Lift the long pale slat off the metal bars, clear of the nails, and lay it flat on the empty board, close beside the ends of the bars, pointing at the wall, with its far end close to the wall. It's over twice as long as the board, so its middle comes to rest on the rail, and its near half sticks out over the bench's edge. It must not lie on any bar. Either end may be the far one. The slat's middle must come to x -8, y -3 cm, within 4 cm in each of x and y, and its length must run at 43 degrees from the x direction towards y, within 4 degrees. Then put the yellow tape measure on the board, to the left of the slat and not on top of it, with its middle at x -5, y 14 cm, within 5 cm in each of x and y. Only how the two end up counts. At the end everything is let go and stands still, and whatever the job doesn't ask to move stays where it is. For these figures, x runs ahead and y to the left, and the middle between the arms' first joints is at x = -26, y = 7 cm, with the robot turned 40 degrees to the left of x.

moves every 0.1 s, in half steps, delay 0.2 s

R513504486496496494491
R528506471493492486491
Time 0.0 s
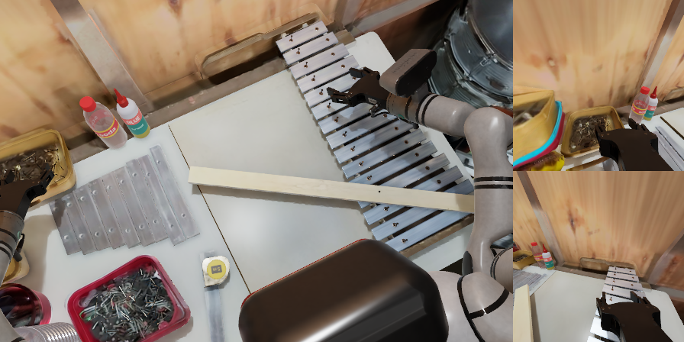C573 R547694360444559558573501568064e592654260 L391692309482558579598500522065e447650211

R546510461492488479494
R552512453489484475500e565476503
R543510462491488481500e558478502
R547508464492488479500
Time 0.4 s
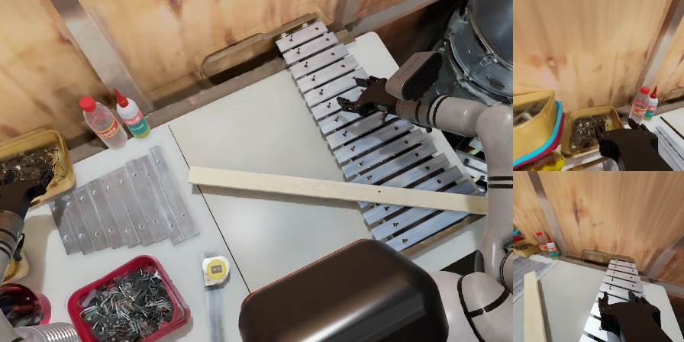C573 R553695353447568551568498573056e597652260 L391692309482558579598500522065e447650211

R549510454489486475500
R541508463492490479500
R543510462491490481500
R549510454488486477500
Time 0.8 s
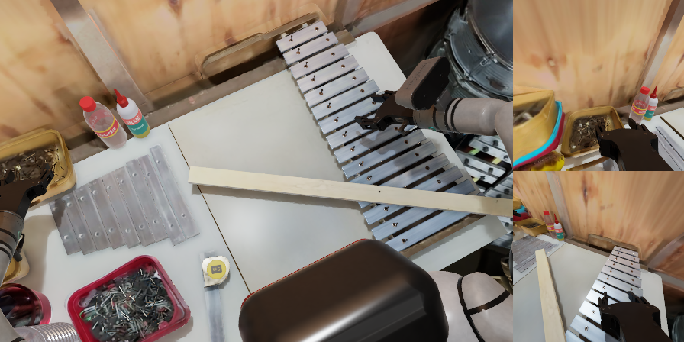C573 R562697345454579541561494579056e606648261 L391692309482558579598500522065e447650211

R542508464491488481500
R541508463493488482500
R548510451490486478500
R541508462491488481500
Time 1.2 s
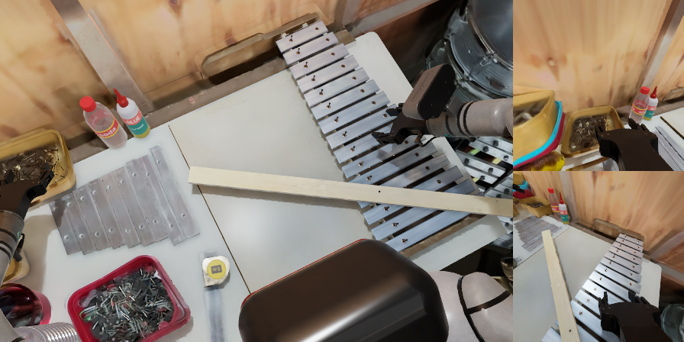C573 R570699337463587532552491585056e611644262 L391692309482558579598500522065e447650211

R542508464492488479500
R551510455489486475500
R543508462491488481500
R542506464491488481500
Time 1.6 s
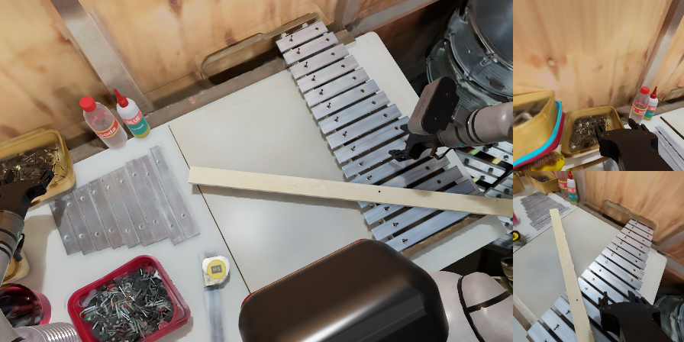C573 R579701328474594523543490590056e616641262 L391692309482558579598500522065e447650211

R549510454489486475500
R543508462491490481500
R543506462491490481500
R551508455489486475500
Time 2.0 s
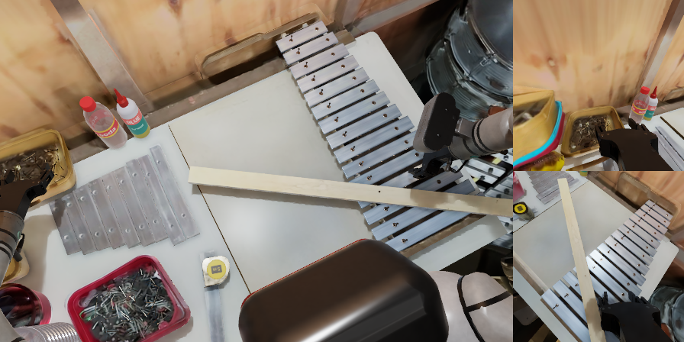C573 R587703320485598515534491594056e619638262 L391692309482558579598500522065e447650211

R541508463491488481500
R540506465493488482500
R544506461491488481500
R543506462491490481500
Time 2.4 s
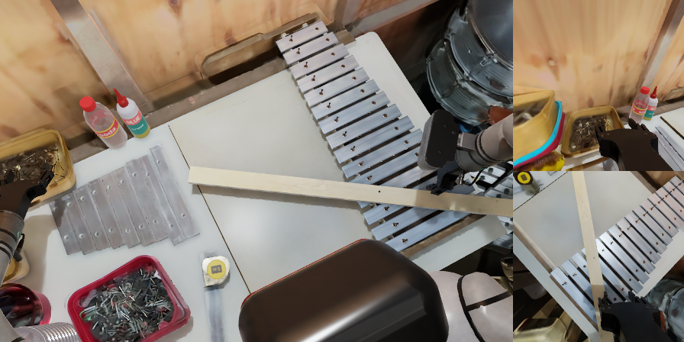C573 R596705311500600507524494597056e621636262 L391692309482558579598500522065e447650211

R524504480496494489500
R518502484497494492500
R522502481496494489500
R522504481496494489500
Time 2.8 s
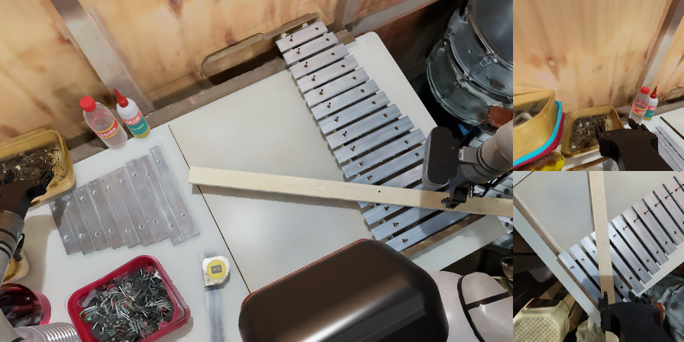C573 R603706305510600502517496599056e623635261 L391692309482558579598500522065e447650211

R517502486497496492500
R515502487496496494500
R514502489496496494500
R514500489498498495500
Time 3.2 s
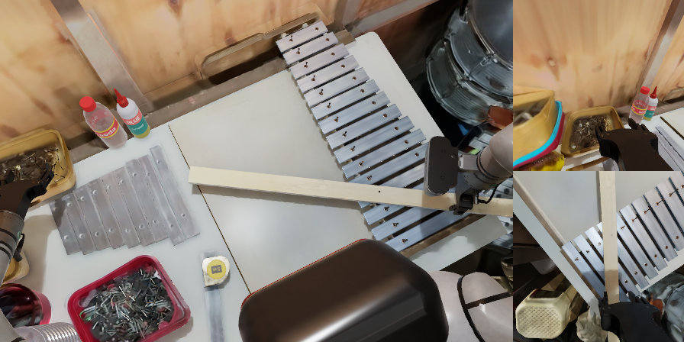C573 R606707302516599500513498599056e623634260 L391692309482558579598500522065e447650211

R513500490498498495500
R513502490496496494500
R509502495
R505500498
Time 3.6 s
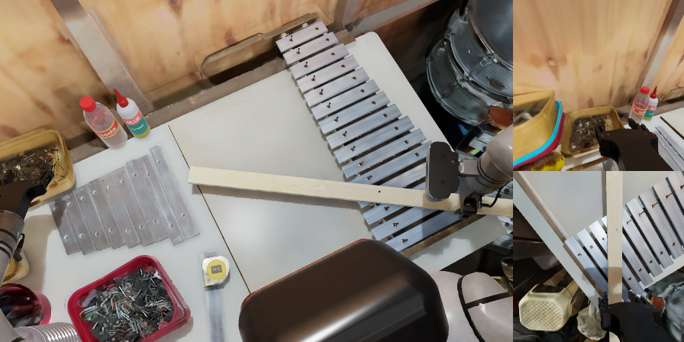C573 R608707300519598498511500599056e623634260 L391692309482558579598500522065e447650211

hold
hold
R502520501
R501542503
R498540499
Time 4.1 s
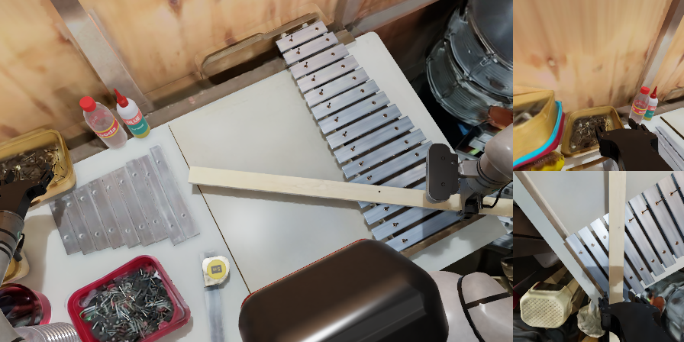C573 R609708299520598498510500600056e623634260 L391692309482558579598500522065e447650211

R498526499
R498514499500500500460
R498504499500500500460
R498502499500500500460
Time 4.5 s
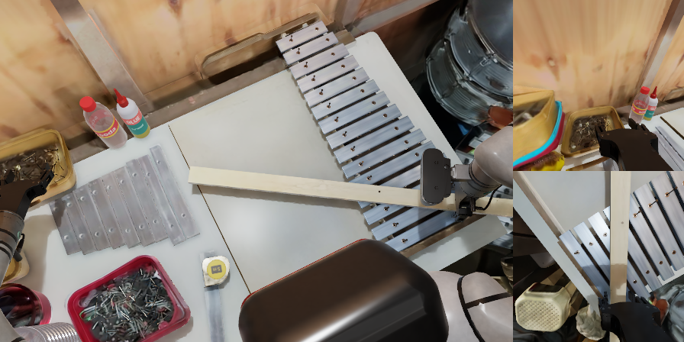C573 R610714300521598498510500600049e622636259 L391692309482558579598500522065e447650211

R498502499502500501464
R498500499502500501464
R498500499500502500464
R498488499
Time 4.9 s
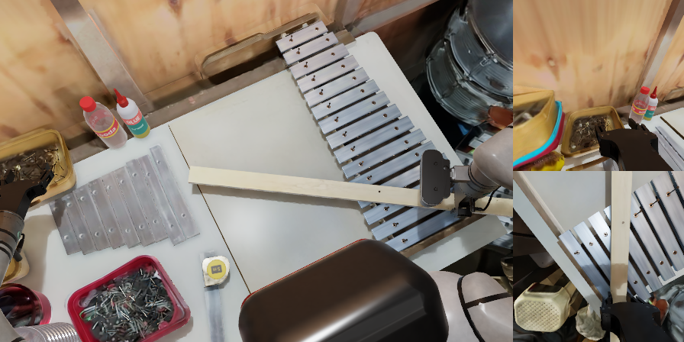C573 R609714300521598498509500600037e622636258 L391692309482558579598500522065e447650211

R497472501
R498452504
R501442503
R503464503
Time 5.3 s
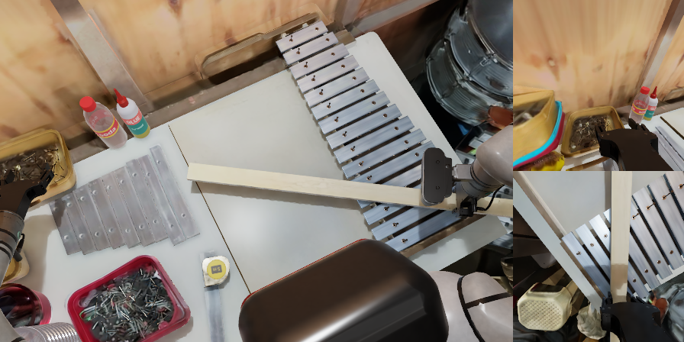C573 R609711299521598498511500599037e623635259 L391692309482558579598500522065e447650211

R501488503
hold
hold
hold
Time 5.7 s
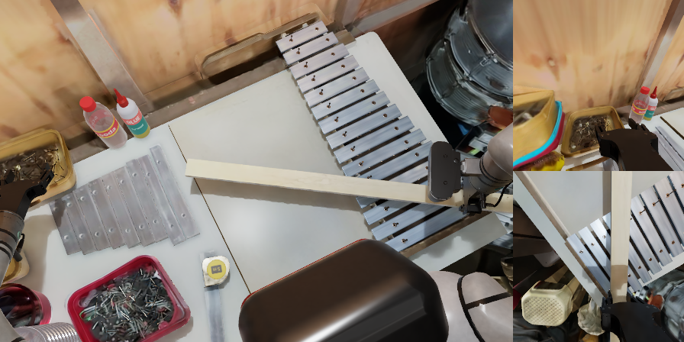C573 R609705299521598498510500599037e624633261 L391692309482558579598500522065e447650211

R482500492500508500490
R465502480500516500490
R446504469499522502490
R439504464500528500490e473524516
R449504473499520502490e486512518
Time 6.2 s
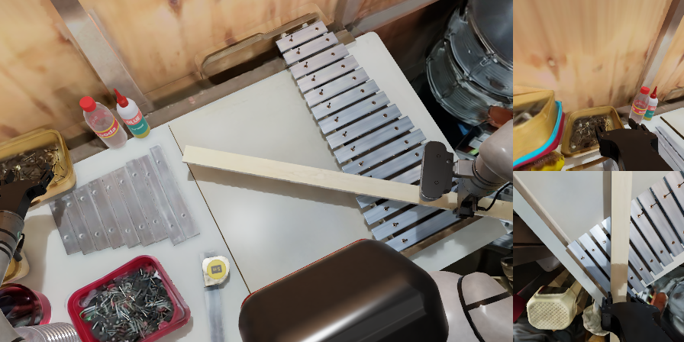C573 R605705296521598496520500598037e621636262 L391692309482558579598500522065e447650211

R451504473499520502490
R443504466500530500490
R451504472499520502490e480512515
R451504473499520502490e485506519
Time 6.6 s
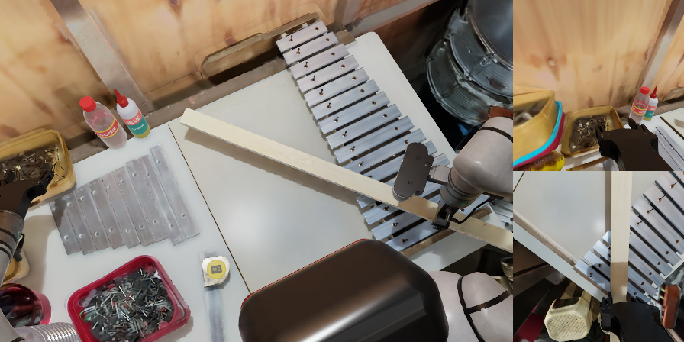C573 R596705291520598493537499593037e617640264 L391692309482558579598500522065e447650211

R448502468500526500490
R452502474499518502490
R449504473499516502490
R443504466500522500490e469514515
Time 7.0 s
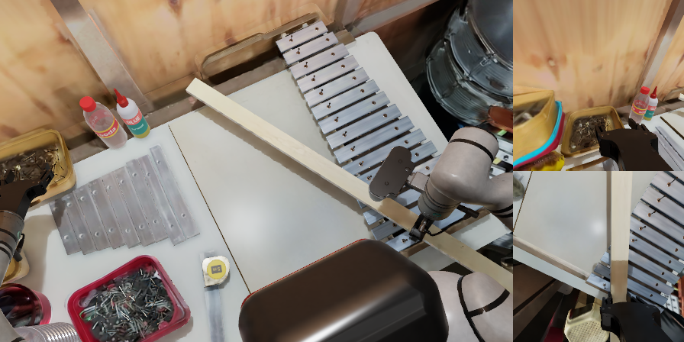C573 R584706284518598489556499583037e610644267 L391692309482558579598500522065e447650211

R434504462499522502490e472508523
R437502465499522502490
R436502462499526502490
R447504467499520502490
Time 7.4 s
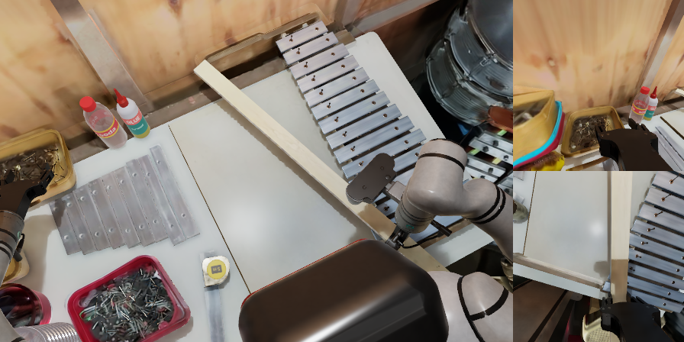C573 R573707277516598486570499571037e603648269 L391692309482558579598500522065e447650211

R447506467499522502490
R443510466499530502490e465512500
R458508477499518502490
R478522486496506500490
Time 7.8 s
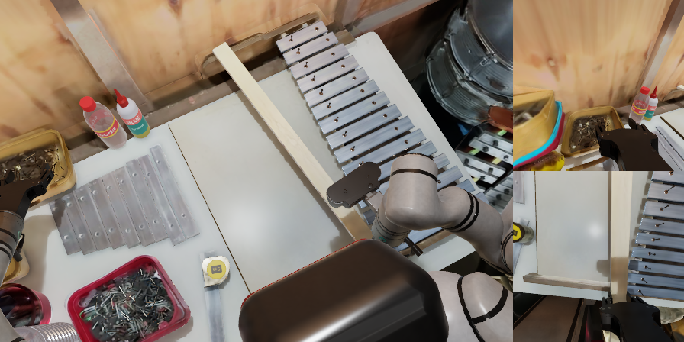C573 R562708270512598483583499555037e596650270 L391692309482558579598500522065e447650211

R485534489495502498490
R487534490495502498490e506490525
R486528492e509486533
R496522498499500497490
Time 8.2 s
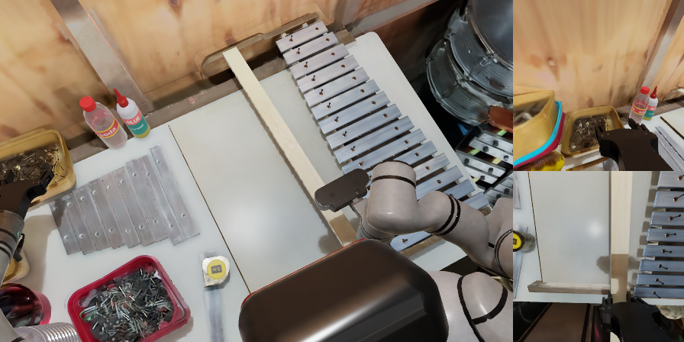C573 R557713267512597480587500550037e594651270 L391692309482558579598500522065e447650211

R499518497
R499516497e507490518
R497514497e510488522
R504514502
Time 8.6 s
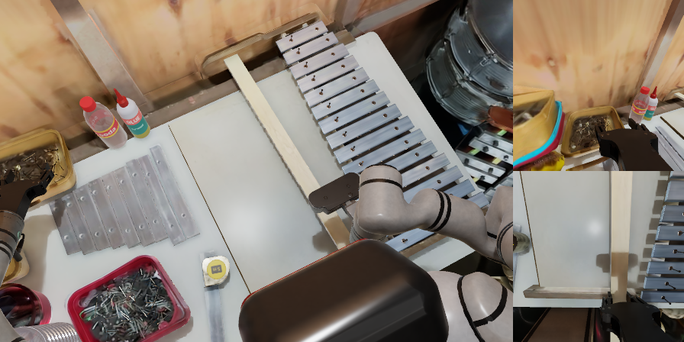C573 R556717267512597479587499549037e595650274 L391692309482558579598500522065e447650211

R502514501
R501512498
R501508498
R501504498e500496509
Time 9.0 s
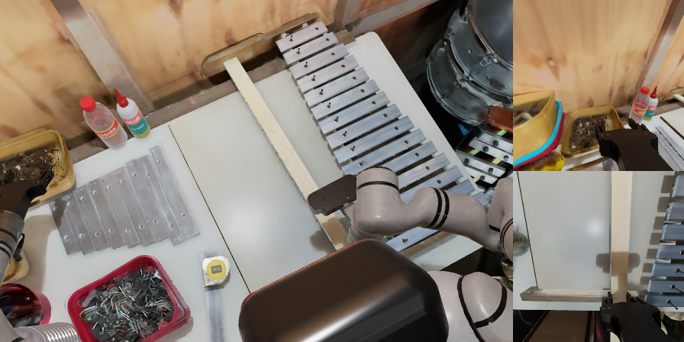C573 R555720267512597479587500549037e596648276 L391692309482558579598500522065e447650211

Re500496509
hold
hold
hold
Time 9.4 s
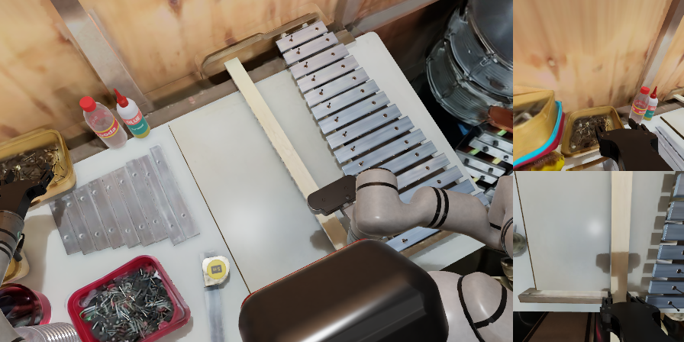C573 R556721267512597479587499549037e596648277 L391692309482558579598500522065e448650211

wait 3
R501500498498500499519 L522504490494500499500
R500500500498500499519 L545508478488500497500
R499484502500500500516 L561516472482502496500
R499470502 L563518467480502495500e515508476
R497466501 L564514469482502496500e510506472
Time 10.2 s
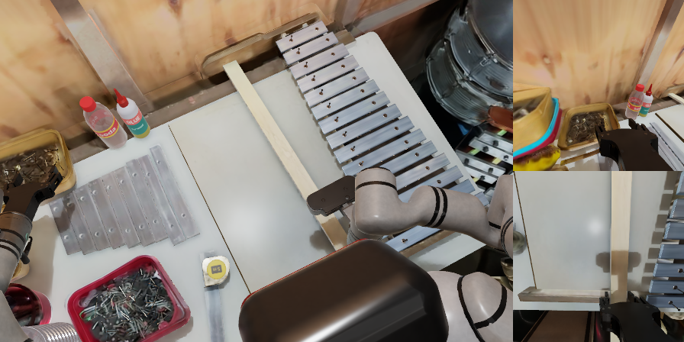C573 R556720266513597478587499550052e596648278 L397692306483563576598500522065e450651210

R504458511e502484534 L556516464481500498500
R511448520e508474545 L559516465481500498500
R517448530 L565514468482502496500e506502483
R523460537 L564514469482502496500e494500480
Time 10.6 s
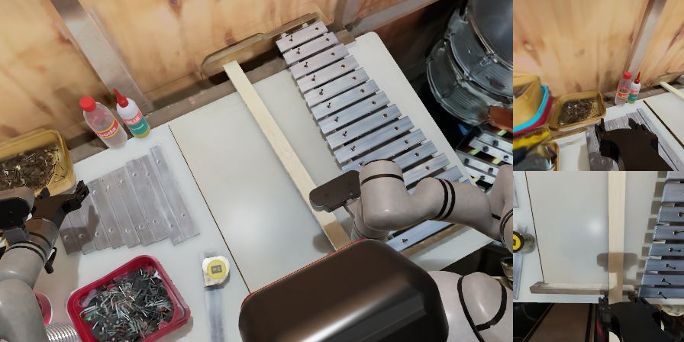C573 R556712267513597478587500549054e596646282 L410695299485573567598500521065e453653206

R530470546e535454544 L554514463480500500500
R534474550e542444547 L557512466481500498500
R534476557 L564512469482502496500e494498499
R533478554 L564512469482502496500e486496498
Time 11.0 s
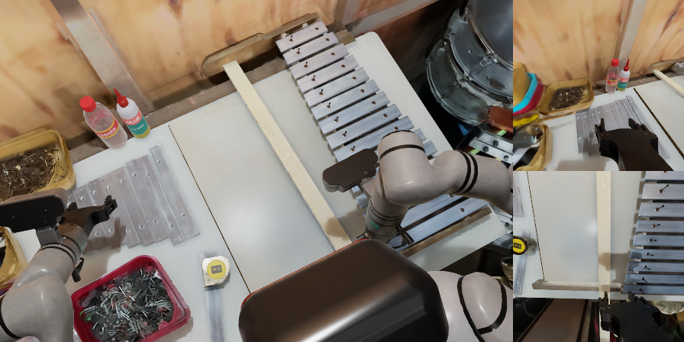C573 R561704274513597478587500550054e600639289 L424698293487582556598501521065e455653204

R532478551 L554512467481502498500
R534476550e538444523 L556512468481500498500
R534476550e538440523 L565508472482502496500e492496514
R535476555 L565508472482502496500e483494514
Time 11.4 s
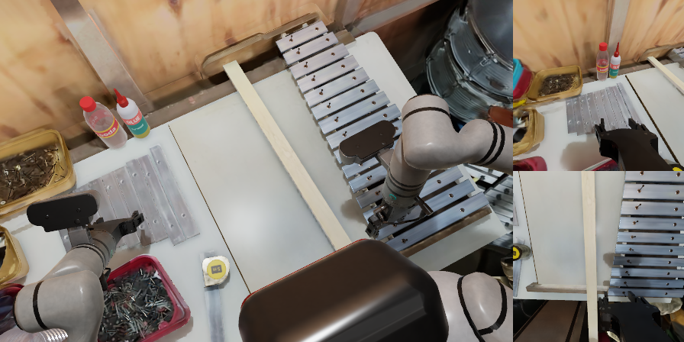C573 R567700284513597478586500550054e606632294 L435700287490588546598501521065e455653205

R518486532 L557508471483502499500
R507496510 L559510472482502496500
L564510474482502496500e497496527
Re504486506 L565510472482502496500e492494527
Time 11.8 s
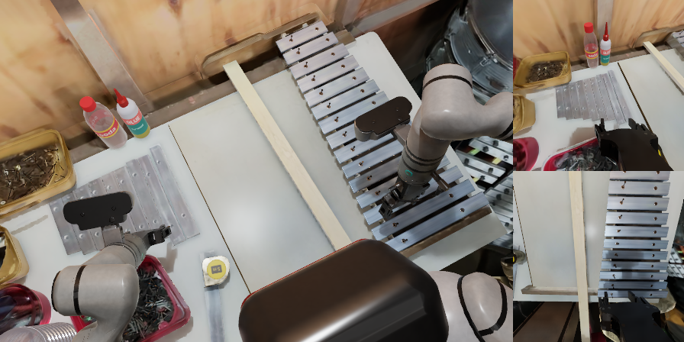C573 R573695293513597478587499550054e612622297 L450703279493595532598501520065e455653209

Re506484507 L560510470482504496500
L561512471482502496500
L562518473482502496500
L559522476484502497500e498494523
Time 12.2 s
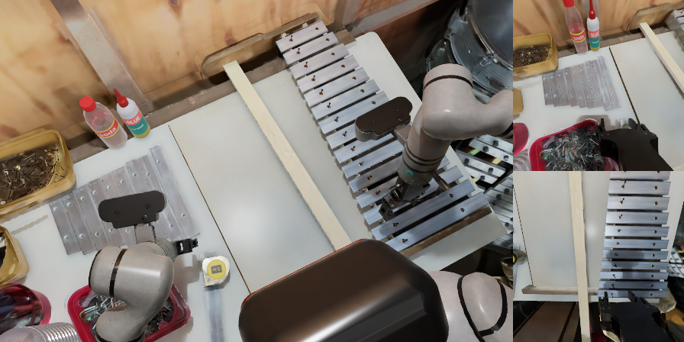C573 R573695292513597478587500550054e612621298 L461705274496598520598500520065e456652214

L549520478486500498500e488492523
L526512485492504499500
L522514490494502499500
L522518490492500499500
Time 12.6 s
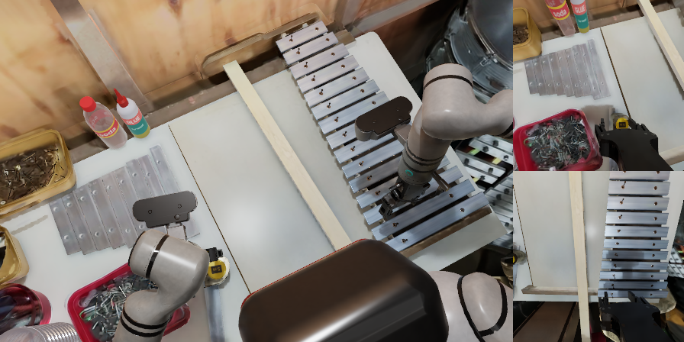C573 R573695293513597478587500550054e613621298 L474709268498600508598500519065e458652219

L521516492495500498500e479490513
L516514494496500498500e467488514
L504512495
L506510496497502501500
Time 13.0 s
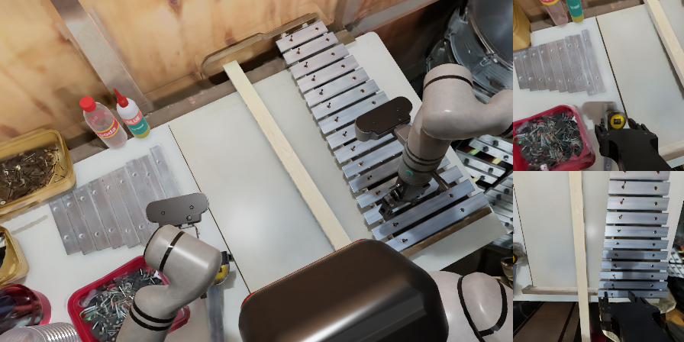C573 R573695293513597478587500550054e613621298 L479713266500600503598500520065e457651221

L511510496496500500500e483490514
Re502490505 L512508497e477486518
Re502490505 L505508498498502499500
L503506497
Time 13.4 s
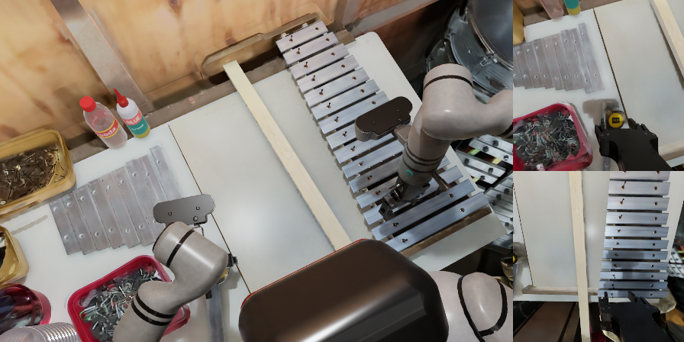C573 R573696293513597478587500550054e613620298 L481715265500600501598500519065e454650223

hold
Le487492510
Le487492510
L495500502
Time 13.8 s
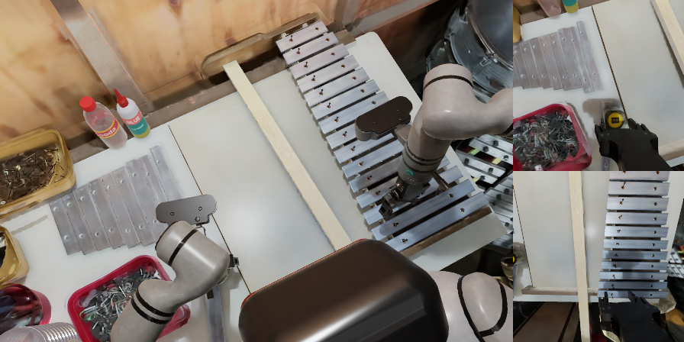C573 R573695293513597479587499550054e613619299 L482716264500600500598500519065e452649224

hold
hold
hold
hold
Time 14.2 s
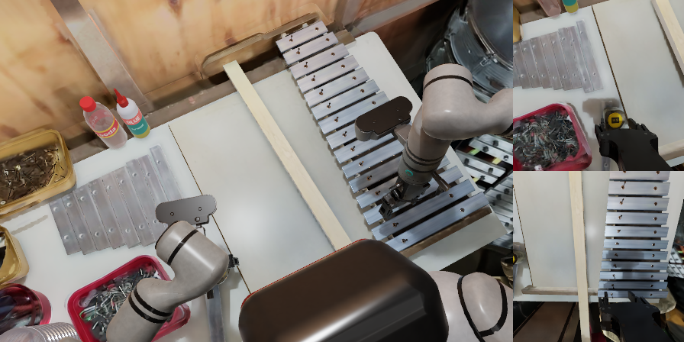C573 R573695293513597478587500550054e613619299 L481716265500600500598500519065e451648225

L502506501498500504500
L502510501495500506500
L505512502495500506500e497486531
L503512503498500505500e488482527
L498512504
L497514501498500504500
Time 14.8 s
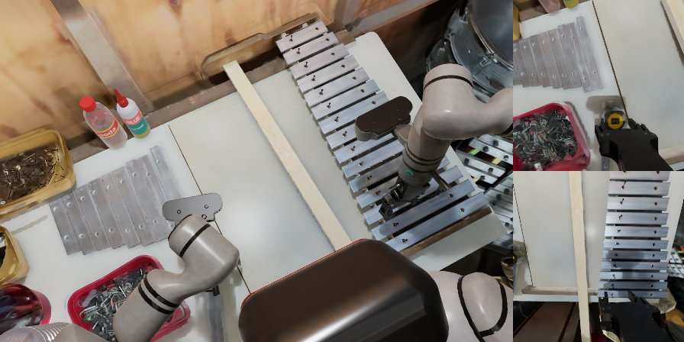C573 R573695293513597478587500550054e613619299 L482718265496600497598504519065e451646228

L500514500
L502512501e484486512
L500514500e478482514
L495514502
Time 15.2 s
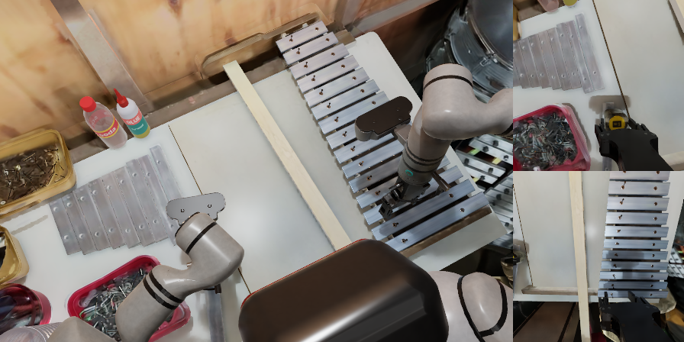C573 R573695293513597478587500550054e613619299 L482721265495600496598506519065e451645230

L497514501
L500512500
L500514500e488490508
L501516498e485488509
